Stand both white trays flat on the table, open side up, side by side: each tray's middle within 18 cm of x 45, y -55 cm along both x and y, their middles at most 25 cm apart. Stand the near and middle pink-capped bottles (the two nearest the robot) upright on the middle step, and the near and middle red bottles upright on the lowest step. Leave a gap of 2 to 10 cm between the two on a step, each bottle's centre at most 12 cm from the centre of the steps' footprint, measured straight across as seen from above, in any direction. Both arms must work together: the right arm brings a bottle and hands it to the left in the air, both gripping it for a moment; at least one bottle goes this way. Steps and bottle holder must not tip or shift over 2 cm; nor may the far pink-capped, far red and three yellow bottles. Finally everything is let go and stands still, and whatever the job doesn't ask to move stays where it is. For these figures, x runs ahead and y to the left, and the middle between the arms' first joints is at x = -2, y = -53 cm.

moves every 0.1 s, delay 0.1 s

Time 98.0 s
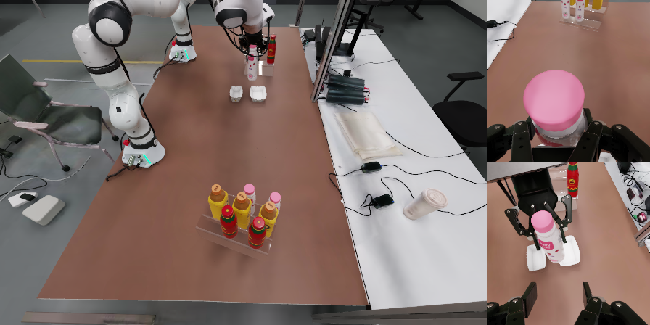C554 R517632515512585552598500478062e396569442 L514657544505570429400501494056e448596689

R518495461500507500500 L491489546501493501490
R514495468500506500500 L492490539501494501490
R514495466500506500500 L494490542501493501490
R514494465500506500500 L495489543501492501490
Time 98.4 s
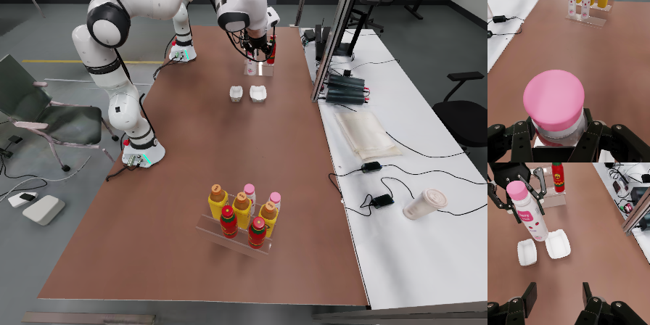C554 R522632506515585551596500472062e396569441 L514655554508570429401501490056e444591697

R516494461500507500500 L496487547500491501490
R513494467500506501500 L496489539501492501490
R513495466500506501500 L497489541501491500490
R513495465500507501500 L497489541501490500490
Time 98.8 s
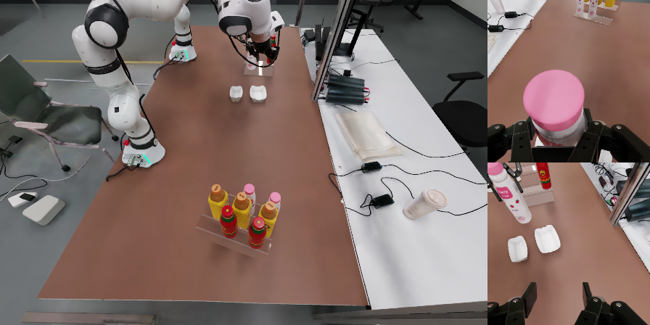C554 R527631493519585550593500464062e397569439 L514653568512570430401500483056e438585707

R515495460500508501500 L498487544501490500490
R512496467500506501500 L498489537501491500490
R512497465499507500500 L500489539501491500490
R512497464499507501500 L501489540500490501490
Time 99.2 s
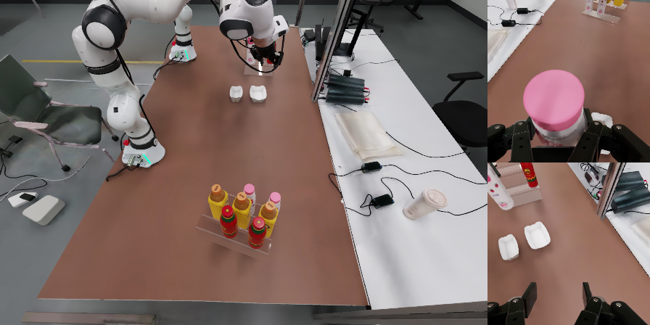C554 R531631483523584548590500457062e397569438 L514651579517570431403500477056e431581714

R513498459499508501500 L502487543500489501490
R512497466500507500500 L502488536500491500490
R511498464500507500500 L503488537500490500490
R511498463500508500500 L503487538500490500490
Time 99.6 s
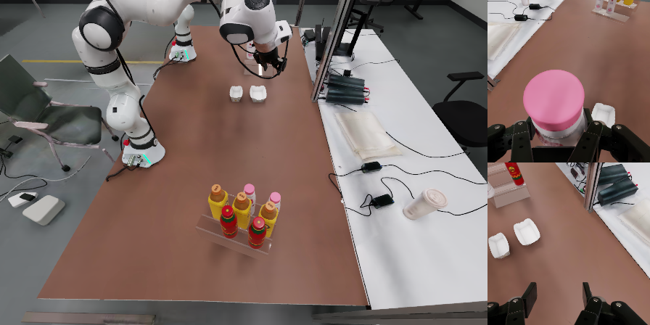C554 R535630470527585546586500449062e397569436 L514650593522570432405500469056e423579722

R512498459500509500500 L504486541500489500490
R511498466500507500500 L505487533500491499490
R511499464500507500500 L505487535500491499490
R510499462499508500500 L506486536500491499490
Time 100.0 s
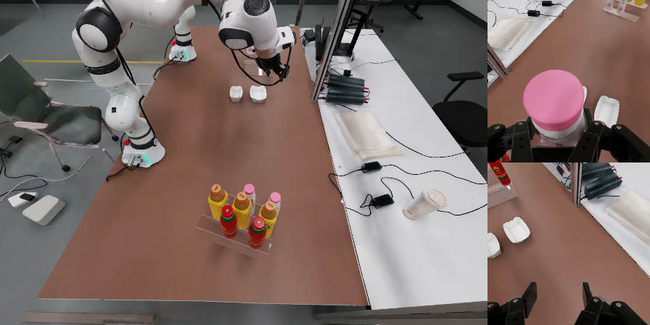C554 R537630459530585544581501442062e397569434 L514648606527571434407500462056e415577728

R511499457499509500500 L506484540499490499490
R510499465499508499500 L506484533499492499490
R509499463499508499500 L507483535499492499490
R509500461499509499500 L507483535499492499490
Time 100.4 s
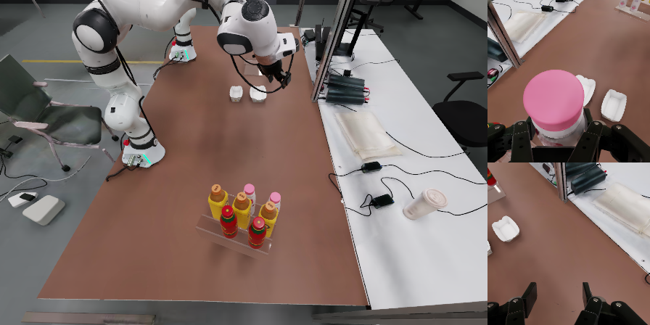C554 R538630447534585541576501435062e397569433 L516648618532571438411500454056e408576732

R508501456499510499500 L508481538498492499490
R507502463499508499500 L506481531498494499490
R505503462499508499500 L510482529497495499490
R503504460499509500500 L513483527496495499490
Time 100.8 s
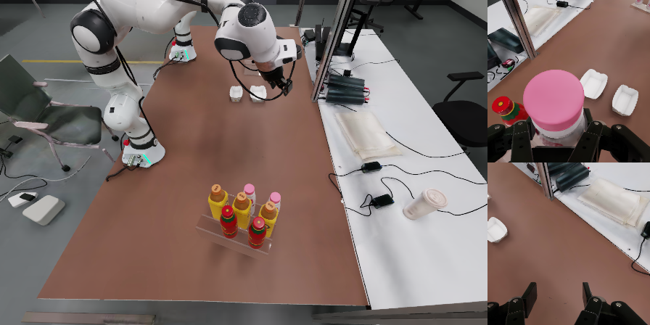C554 R540630435537585537570501428062e397569431 L518647629538572442415501447056e402575734

R502505456499510500500 L516483528496495500490
R502505463499508500500 L514484523496496500490
R500505462499508499500 L518486521496497500490
R499505460499509499500 L523488519496497499490
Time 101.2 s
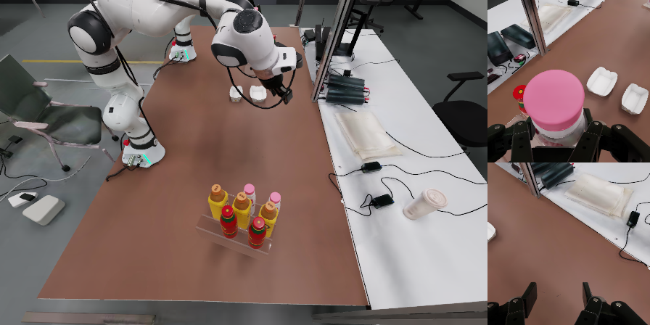C554 R539630424540585534564501423062e397569430 L522647637541572444418502443056e400575736

R497505456499510499500 L528488519496497499490
R497505464500508500500 L527486513497498499490
R494504463500509500500 L529486508497499498490
R493504461499509500500 L531487505497500498490
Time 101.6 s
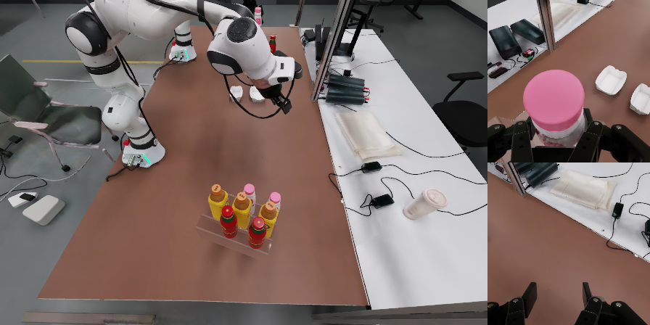C554 R538631410543585530556501417062e396569428 L527650644542572445421500438056e401576737

R491504457499510499500 L534490505498500497490
R492504465499508499500 L531490504498501497490
R489504465499508499500 L532490505498501497490
R487504464499509499500 L533491505498500497490
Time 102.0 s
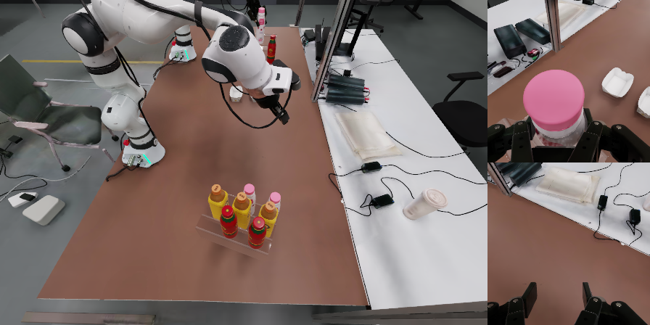C554 R536633398546585526547501412062e396569427 L533651646543572445422499437056e406578737

R484503460499510499500 L536491505498500497490
R485502467500508499500 L531490503499500497490
R482502467500508499500 L524488500499501497490
R481501466500509499500 L517486498499502497490
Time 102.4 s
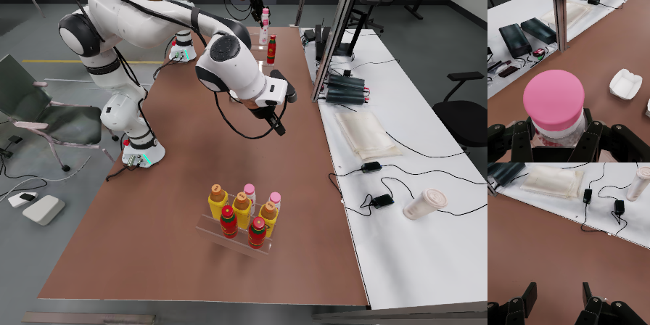C554 R533634386548585521539501408062e395569426 L539653649544572446423498436056e410579736

R479502462499510499500 L513486498499502497490
R482501470499508499500 L511487498499502497490
R480502469499508499500 L511487499499502497490
R478502468500508499500 L510487498499502497490
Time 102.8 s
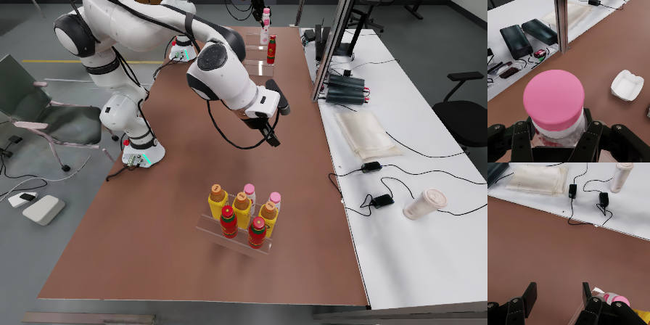C554 R529635375550585517530501405062e394568424 L541653649544572446423499436056e411579736

R475503464500509500500 L510487498499502497490
R478502470499507500500 L510487498499501497490
R477502470499507499500 L510487498499501497490
R477502470499508499500 L510487498499501497490
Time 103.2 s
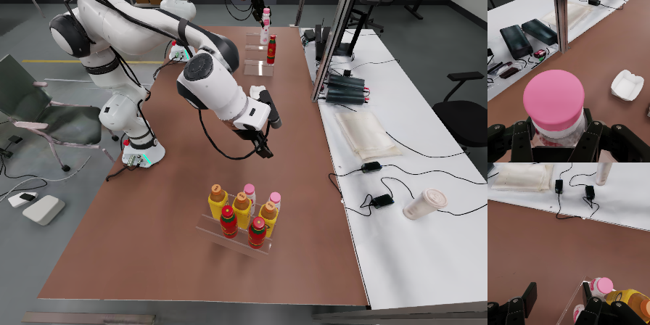C554 R524636365550585513523501403062e392568423 L541653649544572446423499436056e411579736

R474503466499509499500 L510487498499501497490
R477502473499507499500 L510487498499501497490
R475502472499507499500 L509488498499502497490
R474502471499508499500 L507492499
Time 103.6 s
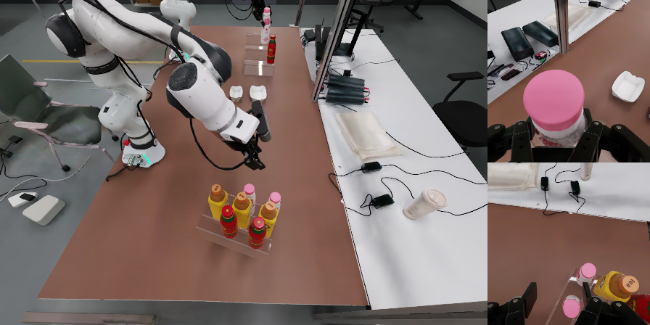C554 R517638353552585508514501401062e390568422 L542651649545571446423500436056e411579736

R471503467499509499500 L504496499
R475503474500507499500 L502499500
R474503474500507499500
R473503473500507499500
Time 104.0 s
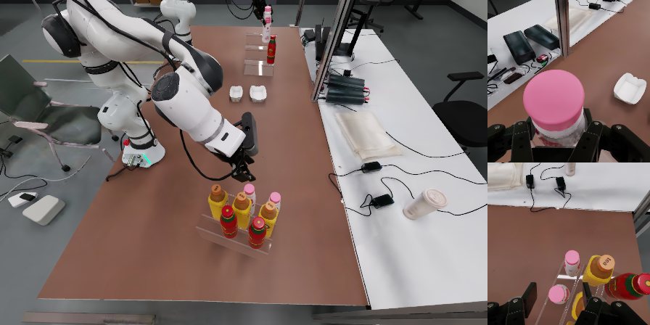C554 R510639343552585504506501400062e389568421 L543650649546570446423501436056e412579736

R471503469499508499500
R475502476499507499500
R474502475499507499500
R472502475499507499500 L499499498
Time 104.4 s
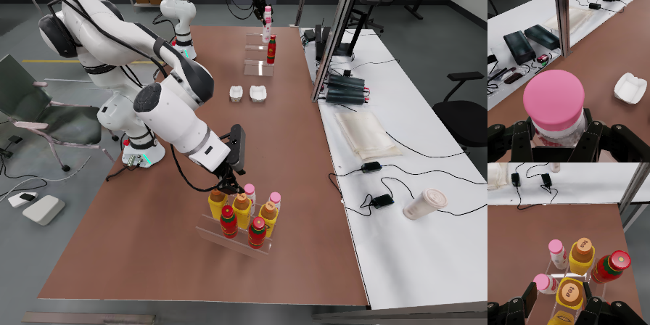C554 R502641333552585499498501400062e388568420 L543650649546570446423501437056e412579736

R470503473499507499500 L499499498
R473502477499506499500
R476502481499505499500
R481501485499504499500
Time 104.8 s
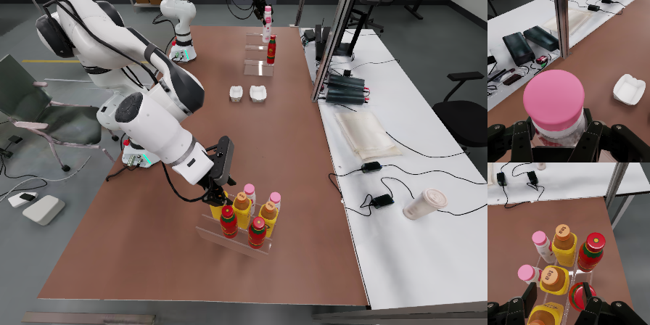C554 R495642326552585496491501400062e387568420 L543649648546570445422501437056e412580736

R484500488499503499500
R486500490499503499500
R488500492
R490500494
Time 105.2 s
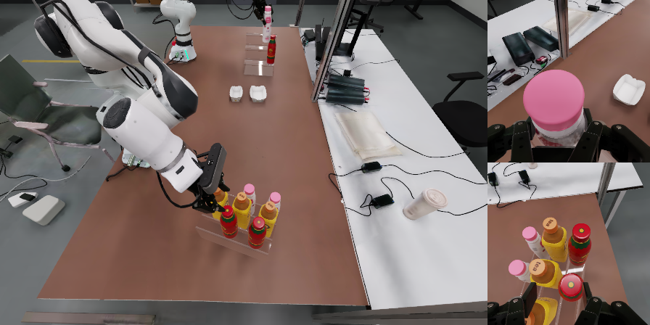C554 R490643320551586493486501401062e386568419 L543649648546570445422501437056e412580736

R491500495499501499500
R491499495499501499500
R491500494
R492499495499501499500
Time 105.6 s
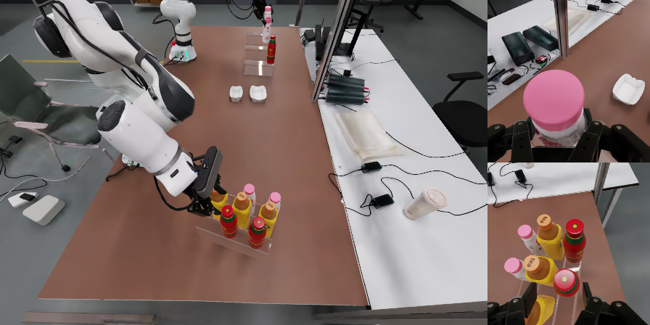C554 R488643318551586493484501401062e386568419 L543649648545570445422500437056e412580737

R494499497
R497499499
R498499501
hold
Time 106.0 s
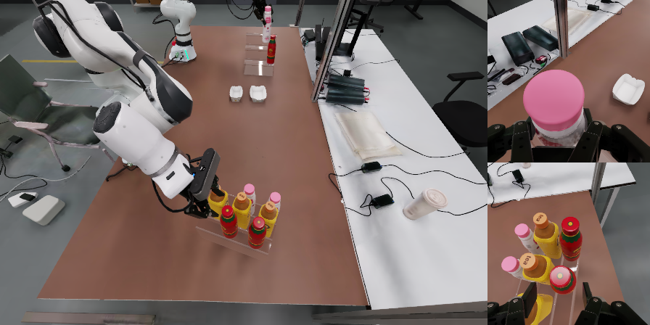C554 R486643317551586492483501401062e385568419 L543649648545570444422500437056e412580737

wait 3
R499499501
R499499502
R499498502
R499498502
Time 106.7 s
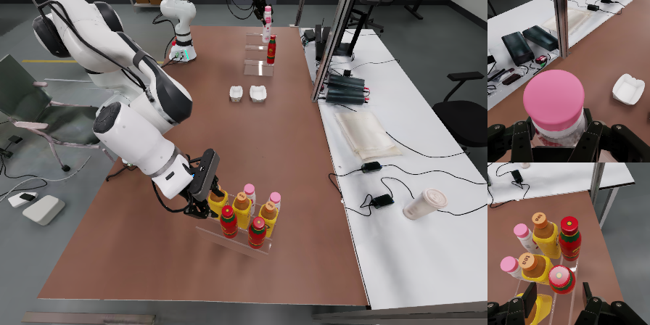C554 R486643317551585491482501402062e385568419 L543649648545570444422500437056e412580737

R500498502
R500499502
R500499502
R505507501 L501507501
R510515500 L502514502
R515523500 L504520503
R519527499 L505524503
R520524498 L505519502
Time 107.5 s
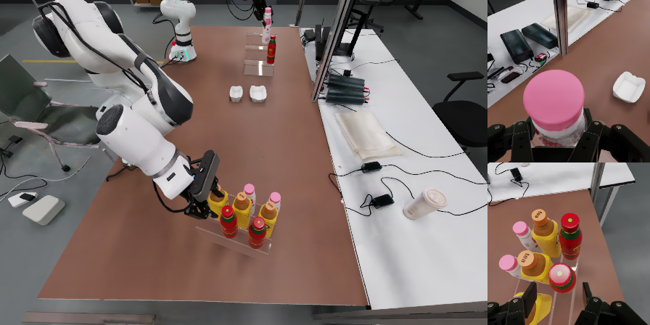C554 R486646317551586491483500402062e386568419 L543652649544571445422500438056e413580737

R521522496 L504515501
R520519495 L504511501
R519516495 L503509501
R518514495 L503508502
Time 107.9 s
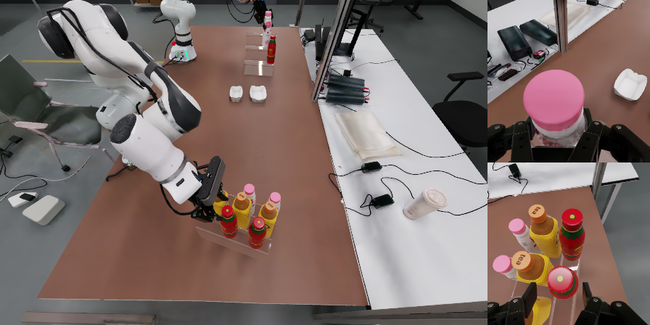C554 R489652317550586491483500401062e389569418 L544657649543571444422499438056e415582737

R517511496 L503507502
R515508496 L502508502
R514505496 L502510501
R513503496 L502511501
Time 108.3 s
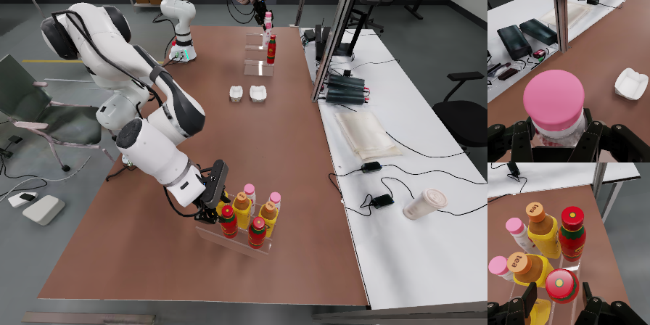C554 R490655317550586491483500401062e391569417 L544658649544571444422499438056e416582737

R512502496 L501512501
R512502496 L500510501
R512502496 L500507501
R512502496 L500505501
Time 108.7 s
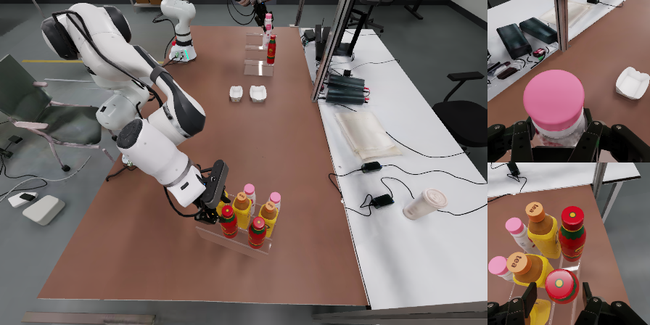C554 R490655317550586491483500401062e391569417 L545660649543571444422499438056e417583737

R512502496 L500504501
R511502496 L500504502
R509502496 L500504502
R506501497 L499504502
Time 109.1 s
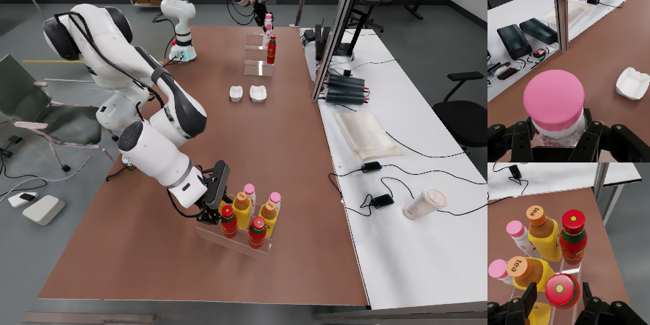C554 R492656317552585492483500401062e392569417 L545660649544570444422499438056e417583737

R503500498 L499504501
R502499498 L500503501
R501499499 L500503501
L500503502
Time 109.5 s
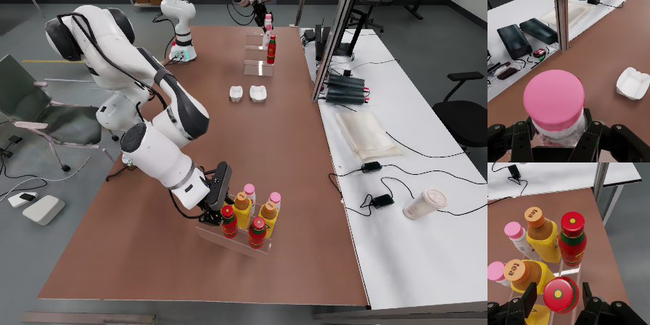C554 R493656316552585491483500401062e394570416 L545661649544570444422499438056e417583737

L500503502
L500503502
L500503502
L500503502
L500503501
L499502501
hold
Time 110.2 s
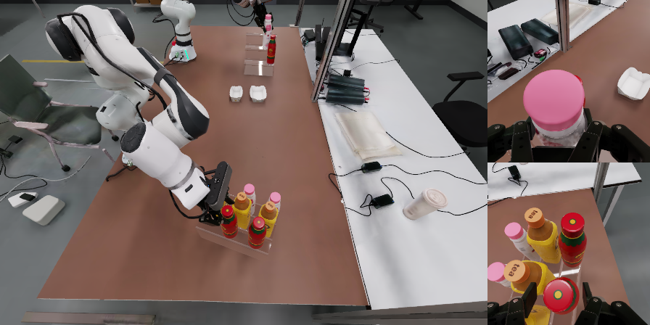C554 R493656316552585491483500401062e394570416 L545661649545570444422500437056e418583737

hold
hold
R499500500500500500460 L499501501500499501526
R499499500500500500460 L499501501500499501526
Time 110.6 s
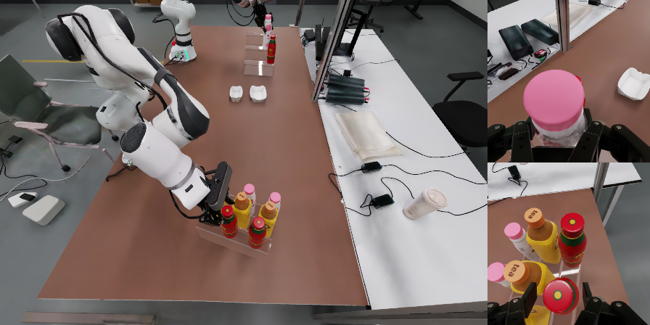C554 R494656316552585491483500401062e394570416 L545661649545569444422500437056e418583737

R499499500500500500460 L499501501500499501526
R499499500500500500460 L498502500501500501517
R499500500500500500463 L497504500501500502505
R499500500500500500463 L497504500
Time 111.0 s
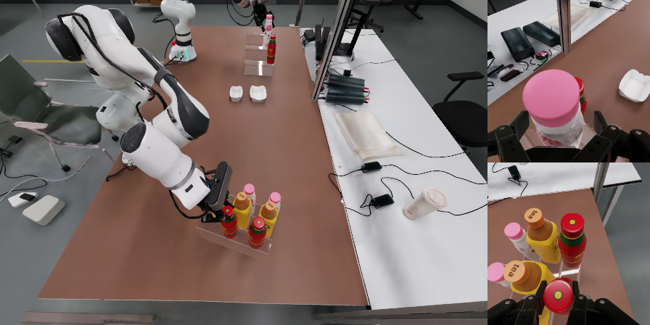C554 R494656316552585491483500401036e394570416 L546660649546569444423501437082e418583737

R499500500500500500463 L497504500
L497504500
L497504500
L497504501
L497504501
L497503501
L498503501
L498503501
L498503501
L498503501
R498489497 L493496507
R497478493 L489488513
R496464491 L485479520
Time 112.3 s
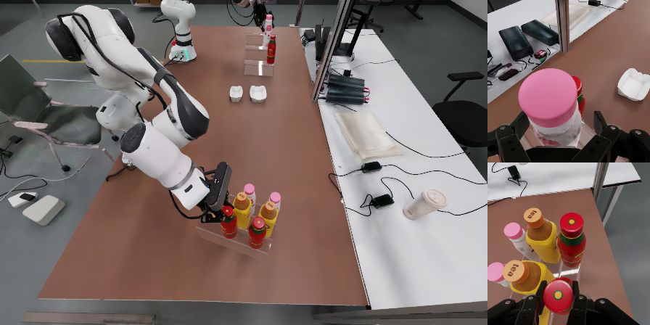C554 R493656316552585491483500401036e394570416 L545661649545569444422500437081e417583738

R495451490 L481475524
R493437494 L476470530
R489429498 L471466532
R486421504 L468463533
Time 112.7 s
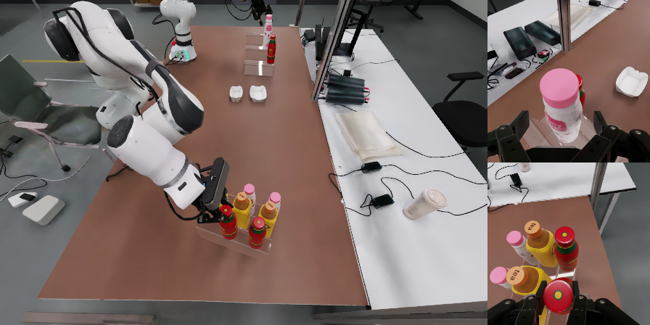C554 R493645312553584492485500401036e393570416 L541653656545570445422501437081e408581741

R483417508 L467460533
R482423510 L475471522
R483433510500503502490 L483482511497500500500
R484445509500503502490 L490493502497501500500
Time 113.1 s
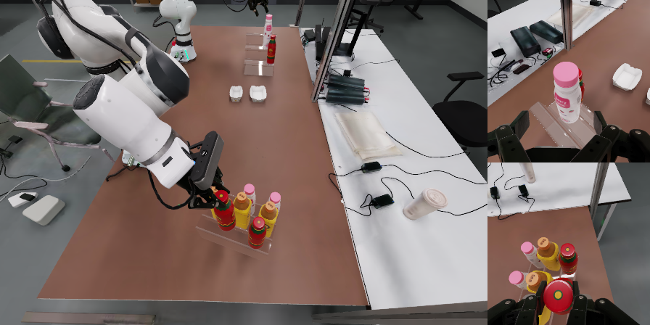C554 R491623314554584492486500401036e388569417 L534642666546571447423502436081e396580745

R487459507500503503490 L493498496
R489467507500503503490 L494499496
R490472507500503503490 L495498497
R490474507500503503490 L496498497
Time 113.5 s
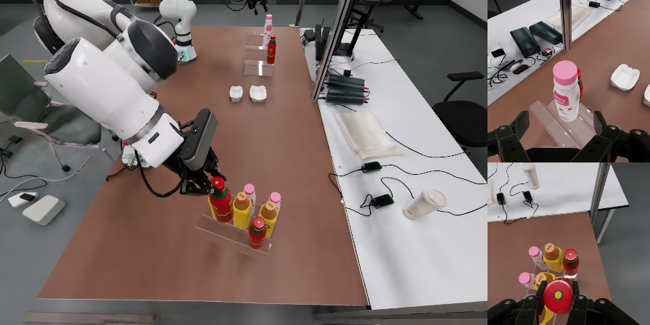C554 R490612315555583493486500401036e386568418 L533642666545571446423501437081e395581746

R490476507500503503490 L496497497
R490478507500504503490 L496497497
R490479507500504503490 L496497497
R490480507500503503490 L496497497
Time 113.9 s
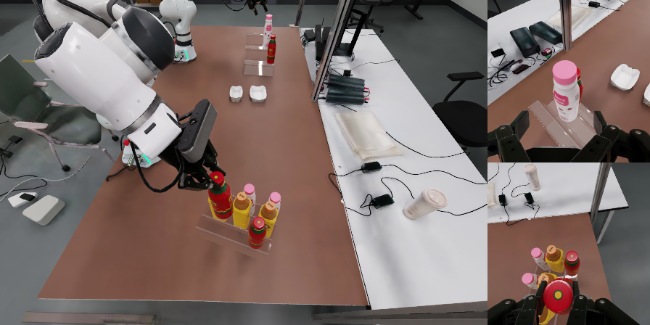C554 R490608316554584493486500401036e386568418 L533642666545571446423501437081e395581746

R491480508500503503490 L496497497
R491480508500503503490 L496497498
R491483507500504503490 L497498498
R491486506500504503490 L498498499
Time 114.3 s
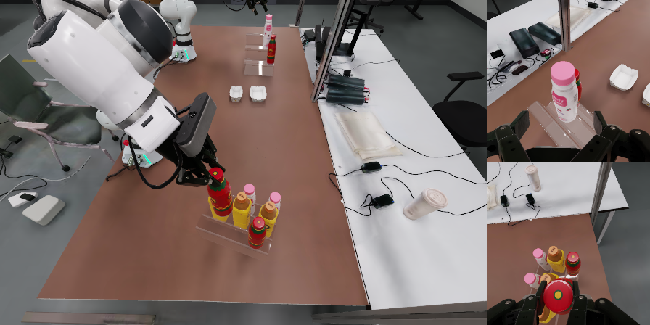C554 R490605317554584493486501401036e386568418 L532642665545570445422501437081e395582747

R491489505500503503490
R491490505500503503490
R491490505499503502490
R492490504499503502490
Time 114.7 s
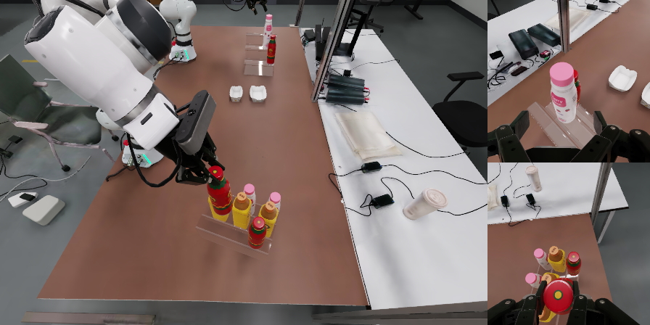C554 R490604317554584493486501401036e386568418 L532641665545570444422500437081e394582748

R492490504499503502490
R492490504499503502490
R492490504499503502490
R492490504499503502490
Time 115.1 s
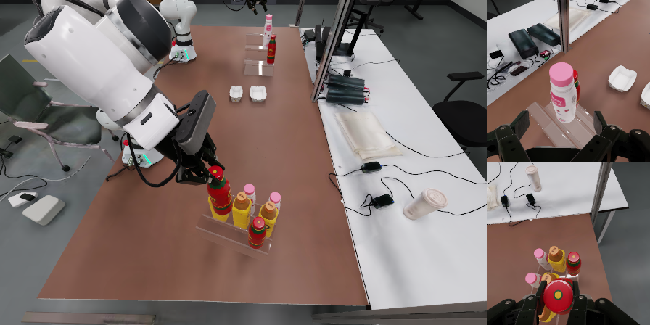C554 R490604317554584493486501401036e386568418 L532641665545570444422500437081e394582748

R493491505500503502490
R494493505
R495497503
R496500500
